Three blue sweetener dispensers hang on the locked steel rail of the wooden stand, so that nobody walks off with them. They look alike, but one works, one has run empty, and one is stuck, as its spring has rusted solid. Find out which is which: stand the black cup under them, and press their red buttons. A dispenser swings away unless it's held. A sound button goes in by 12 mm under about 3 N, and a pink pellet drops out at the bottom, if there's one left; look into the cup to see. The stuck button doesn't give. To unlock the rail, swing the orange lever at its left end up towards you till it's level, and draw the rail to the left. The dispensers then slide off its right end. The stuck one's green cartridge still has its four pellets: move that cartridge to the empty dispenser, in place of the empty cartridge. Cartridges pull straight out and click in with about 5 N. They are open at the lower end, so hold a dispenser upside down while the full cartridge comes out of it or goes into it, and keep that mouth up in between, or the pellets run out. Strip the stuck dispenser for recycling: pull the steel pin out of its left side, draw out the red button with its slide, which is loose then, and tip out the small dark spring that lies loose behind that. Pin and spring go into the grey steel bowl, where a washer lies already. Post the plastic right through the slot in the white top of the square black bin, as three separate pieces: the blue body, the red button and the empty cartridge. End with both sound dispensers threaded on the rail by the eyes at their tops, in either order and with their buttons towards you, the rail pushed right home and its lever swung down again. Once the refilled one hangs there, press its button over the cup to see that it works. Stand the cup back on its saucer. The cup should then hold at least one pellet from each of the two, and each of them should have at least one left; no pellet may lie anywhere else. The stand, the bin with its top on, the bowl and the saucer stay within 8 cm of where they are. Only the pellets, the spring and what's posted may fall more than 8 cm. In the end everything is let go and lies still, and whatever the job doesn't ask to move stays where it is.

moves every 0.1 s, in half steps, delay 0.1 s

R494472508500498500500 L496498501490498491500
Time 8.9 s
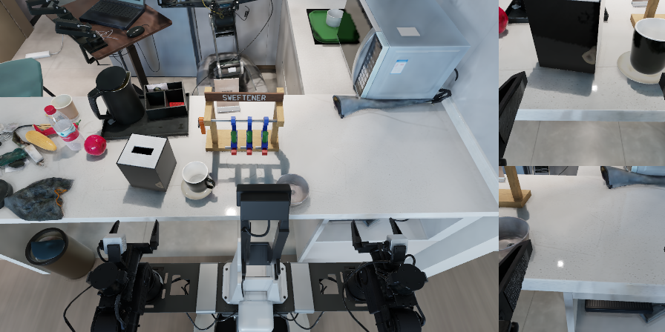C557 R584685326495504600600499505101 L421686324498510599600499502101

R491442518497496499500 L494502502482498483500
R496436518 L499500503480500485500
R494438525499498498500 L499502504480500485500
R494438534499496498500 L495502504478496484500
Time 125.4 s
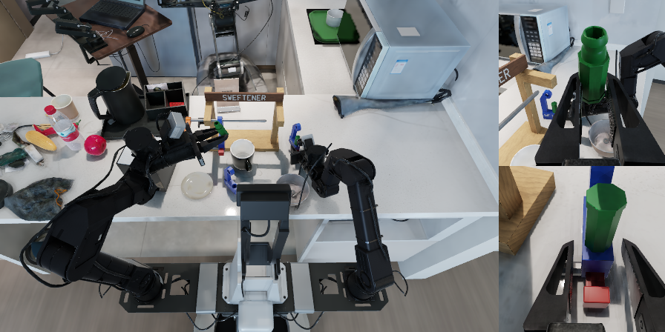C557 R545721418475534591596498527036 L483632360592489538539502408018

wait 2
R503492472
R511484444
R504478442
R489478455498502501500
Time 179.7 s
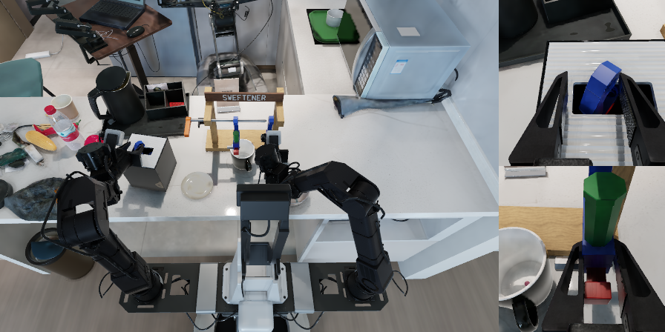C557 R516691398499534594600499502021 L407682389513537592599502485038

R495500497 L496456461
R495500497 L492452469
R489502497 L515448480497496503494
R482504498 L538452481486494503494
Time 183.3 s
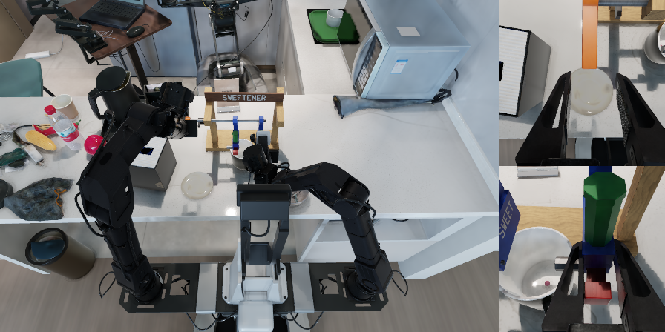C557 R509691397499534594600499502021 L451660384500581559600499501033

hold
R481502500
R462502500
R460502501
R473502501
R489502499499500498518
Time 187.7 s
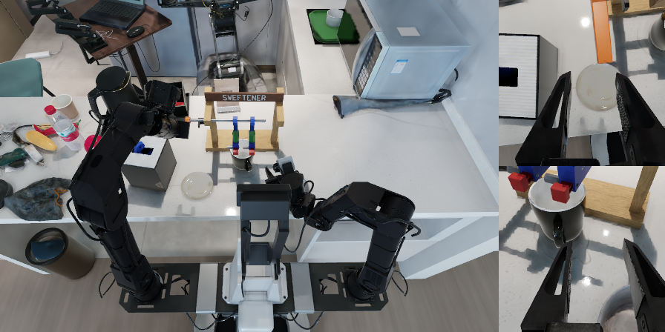C557 R517689373467531589594501535037 L445659383507582557599503485033

L446516501497514505500
L448520501496514506500
L446526501494530506500
L450524502493516504500
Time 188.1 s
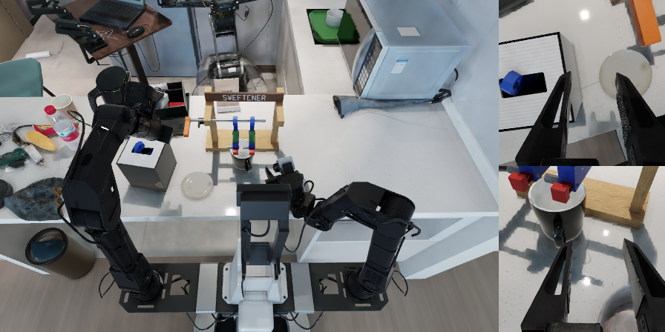C557 R517689373467531589594501535037 L435663383514583553594507466033

L446528503493516504500
L442530505494532506500
L449524505493516504500
L449524506493516504500
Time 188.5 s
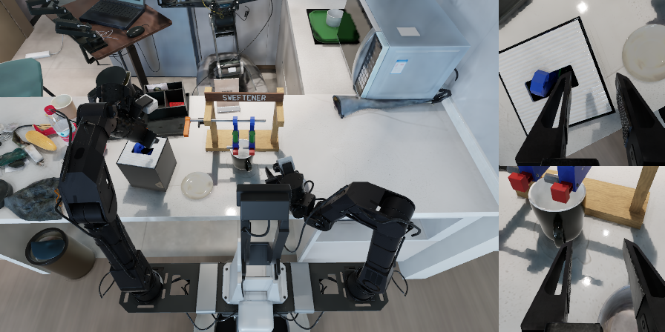C557 R517689373467531589594501535037 L425668384519586547586509450033

L449522506494528506500
L451520506495516504500
L460522507495512504500
L465518503495516504500
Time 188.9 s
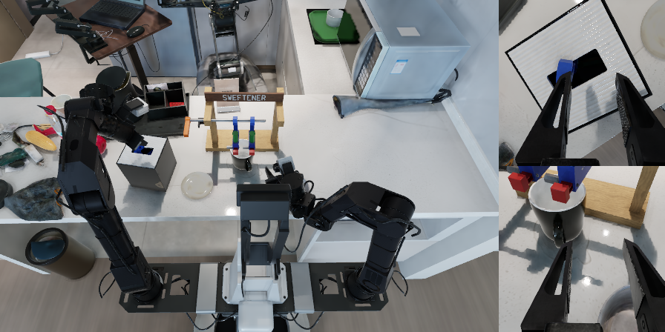C557 R517689373467531589594501535037 L416671384522588541576511436033

L468516504497514503500
L472514505496510501500
L482510504496506501500
L489512504498504501500
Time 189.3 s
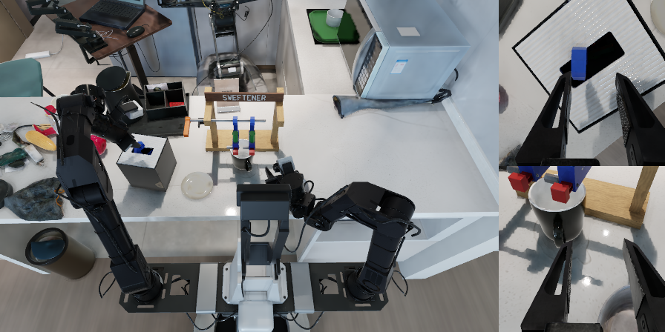C557 R517689373467531589594501535037 L411674385524590537570511429033

L492514503
L492514501498504501500
L491516499
L492518501498504501500
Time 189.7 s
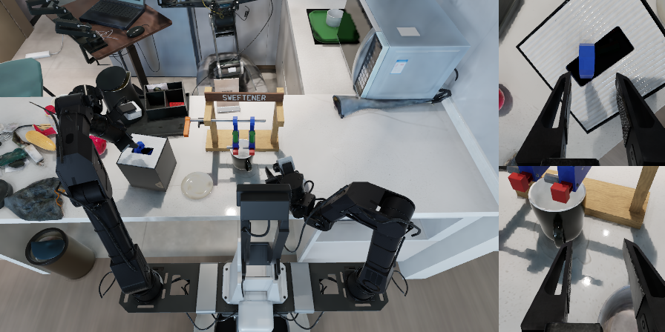C557 R517689373467531589594501535037 L409675385524590536567511427033

L494514500
L497510499
L499506498
hold
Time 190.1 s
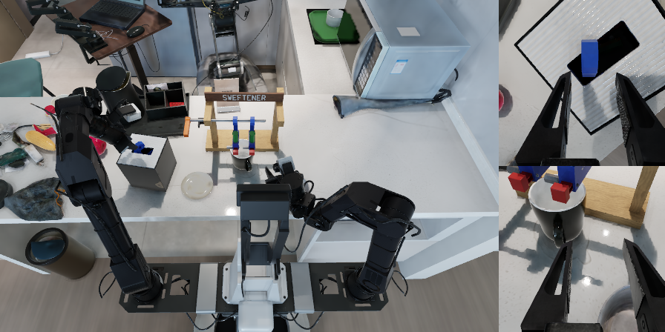C557 R517689373467531589594501535037 L408677386524590536566511426033

hold
hold
hold
hold
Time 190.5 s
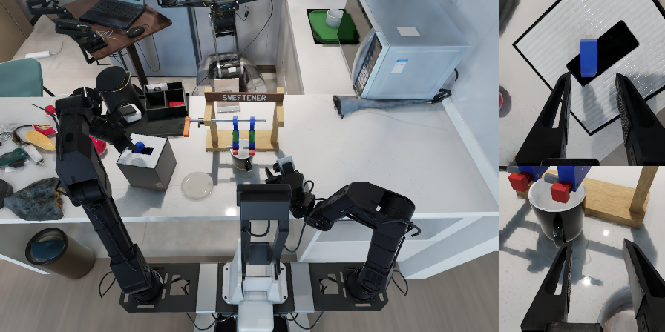C557 R517689373467531589594501535037 L408678385524590535566511426033

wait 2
L505510509491498510500
L510518518481494519500
L519528525487498513500
L520534521495502504500
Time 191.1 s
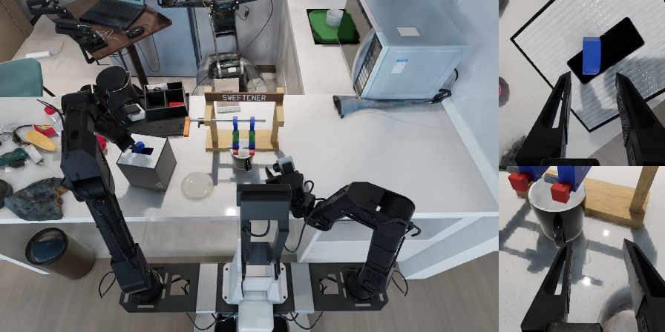C557 R517689373467531589594501535037 L408679387517594530568511428033

L510532509
L508518504
L507508502498500501468
L504502501501500502468
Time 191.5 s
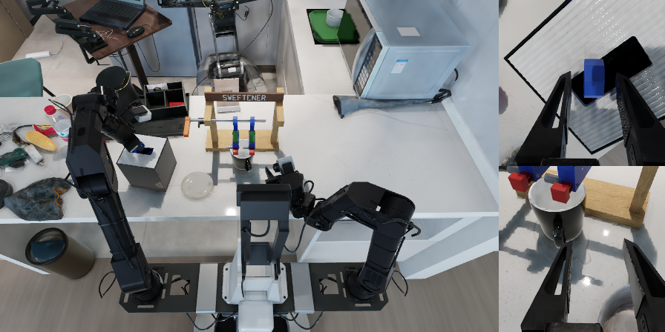C557 R517689373467531589594501535037 L410684389516594529568510427025

L504502501501502502482
L503502501498502501487
L503502501498500501487
L503504501498500501487
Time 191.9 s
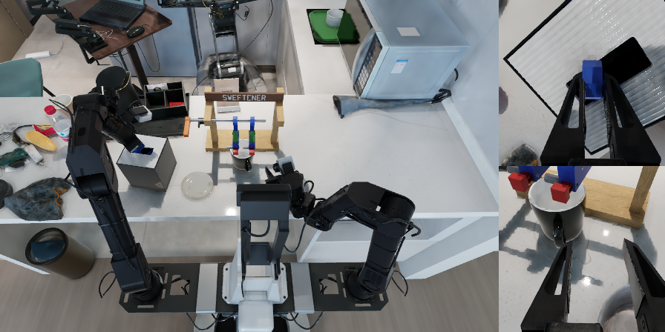C557 R517689373467531589594501535037 L410684389516594529568511427014

L506502498501514502490
L508500497501528504490
L508500497501532504490
L508502497501532504490
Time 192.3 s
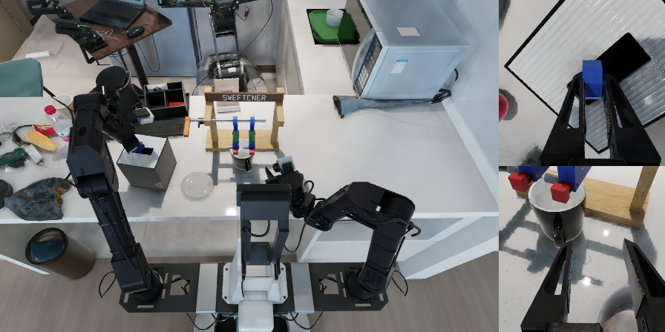C557 R517689373467531589594501535037 L410684389516595527558513419014

L508502497501530504490
L509500495501530504490
L509500495501532504490
L509500495501532502490
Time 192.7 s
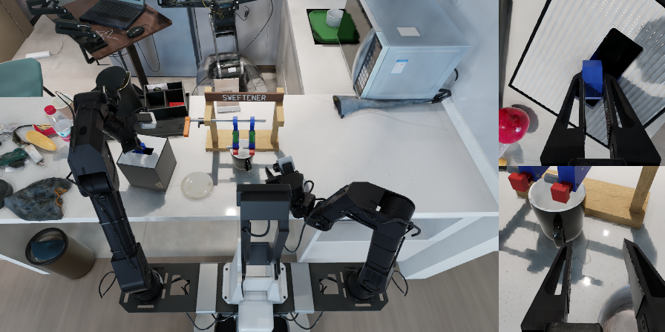C557 R517689373467531589594501535037 L411684388518595525537517409014

L508500497503530503490
L506498500504530505490
L506494498506530504490
L504494499506530504490
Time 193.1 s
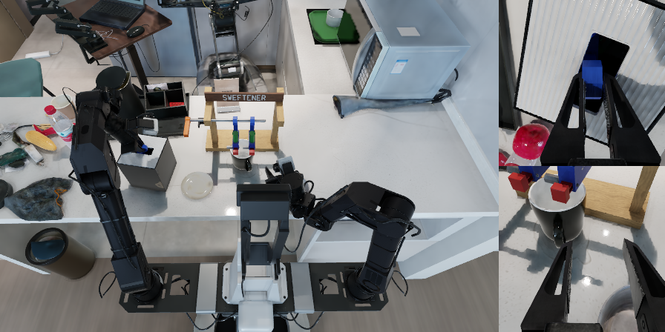C557 R517689373467531589594501535037 L413685387520596521514518403014

L504496499504530505490
L506496498504530505490
L504496499503518501490
L500494500
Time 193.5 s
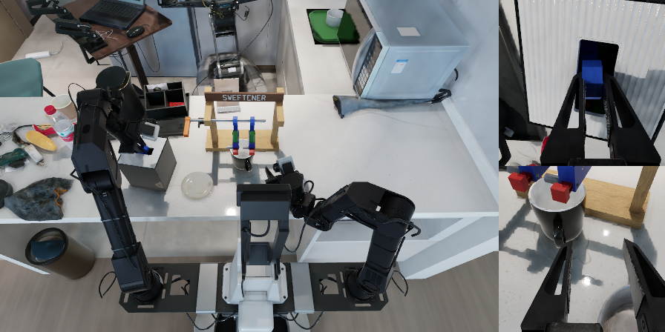C557 R517689373467531589594501535037 L414685386521596518492520402014

L499494503
L499494503
L498494501
L498494501
L498496501
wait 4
L498498501503500501514
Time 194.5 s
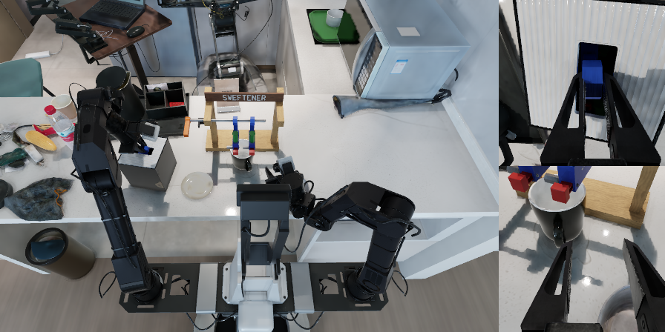C557 R517689373467531589594501535037 L414685386522596518491520402014

L500498500503500501514
L499498498500498500511
L501504497
L499504498
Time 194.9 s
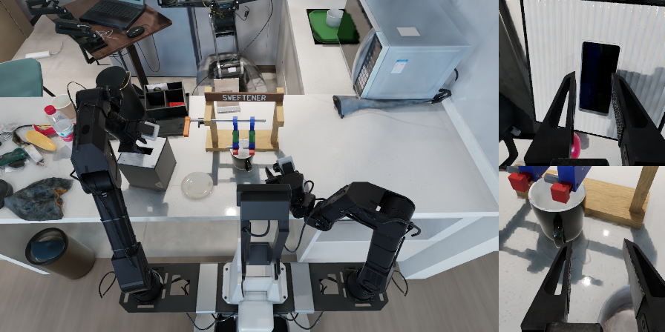C557 R517689373467531589594501535037 L414684386522596520491522403026

L500504500
hold
L498484501501484496500
L497462499503468491500
L508454499507464489500
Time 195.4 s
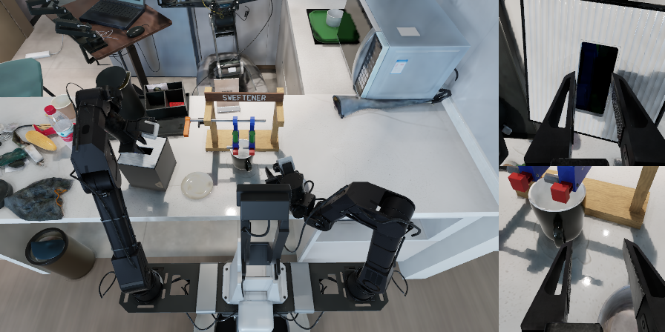C557 R517689373467531589594501535037 L414683386522595520500520402026

L519454500509466489500
L532460496509468489506
L541468490507468489506
L544468487507470489500
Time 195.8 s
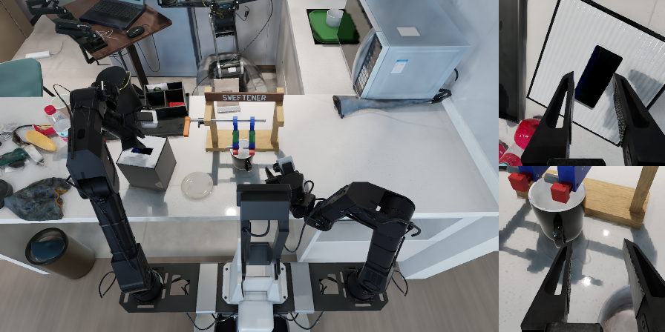C557 R517689373467531589594501535037 L417676386524592530529523407030

L542468488507470489500
L542468488507468489500
L544470487508468491500
L544468487508468491500
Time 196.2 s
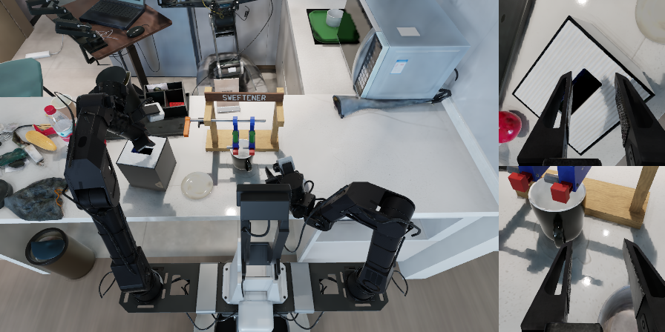C557 R517689373467531589594501535037 L425671385523589539554521419031

L546468487507470489500
L544468487507470489500
L544470487507468489500
L545470489507468489500
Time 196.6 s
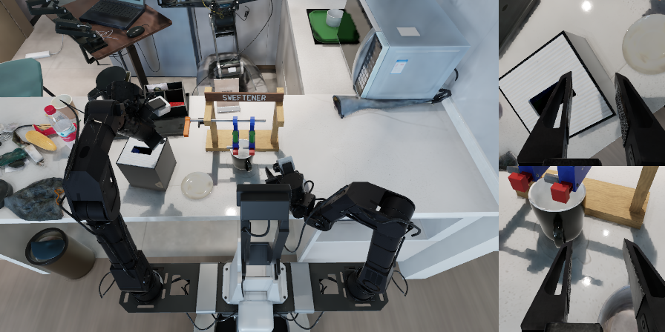C557 R517689373467531589594501535037 L432666383519586547576518437031

L547470489507470489500
L545470489507470489500
L544470487507470489500
L545472489507470489500
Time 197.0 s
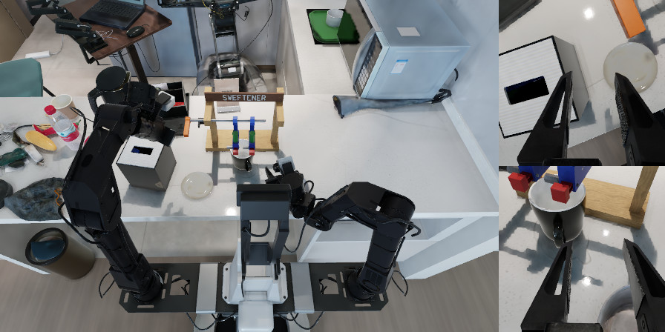C557 R517689373467531589594501535037 L440661382512584553591512460031

L547472490507470489500
L544476494507470489500
L541482497507472489500
L529490499504484492500
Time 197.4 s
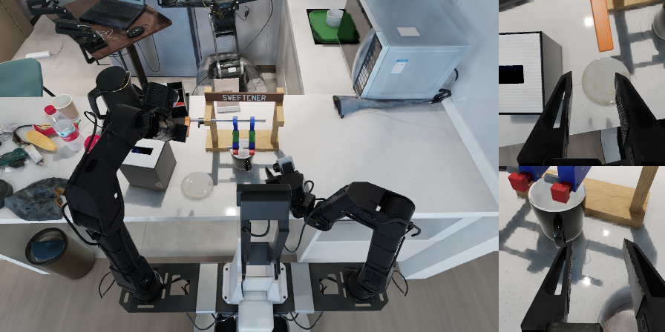C557 R517689373467531589594501535037 L447657380505580559599505485031

L519504506501492496500
L510510511501492497500
L508514512501492497500
L507514508501492497500
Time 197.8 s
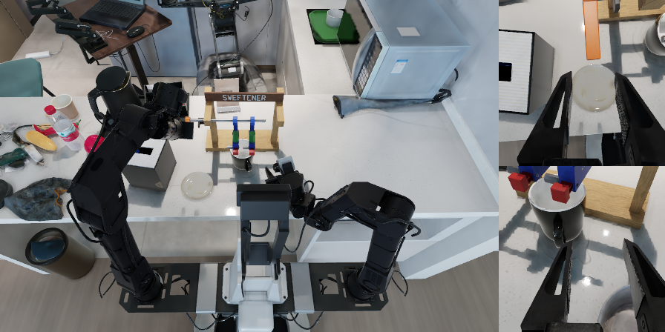C557 R517689373467531589594501535037 L449657382503579561600501494031

L507514508499492498500
L507514508499494498500
L508514510501494497500
L506510504
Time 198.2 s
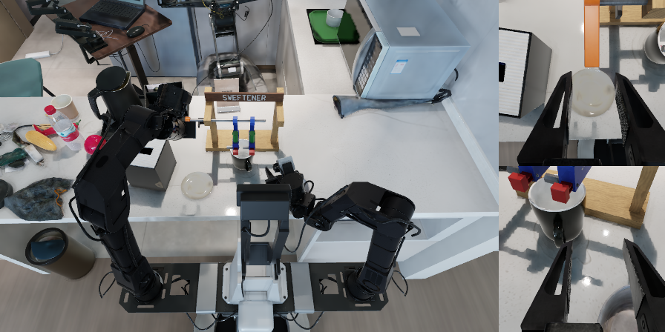C557 R517689373467531589594501535037 L450659384501579561600499500031

L504504501
L504500499
L504500499
L504500499
L504500499
hold
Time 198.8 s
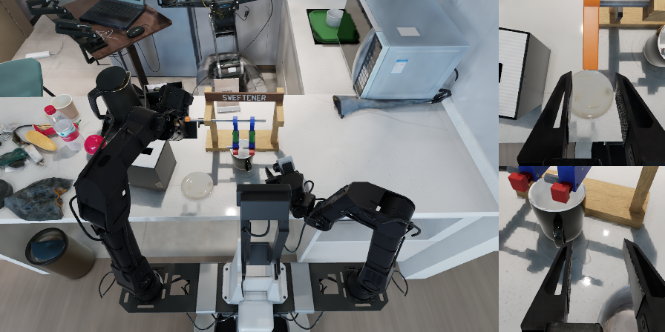C557 R517689373467531589594501535037 L450660384500579562600499501031

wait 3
L496520512503500501500
L491538522506498500500
L490552527
L492550528
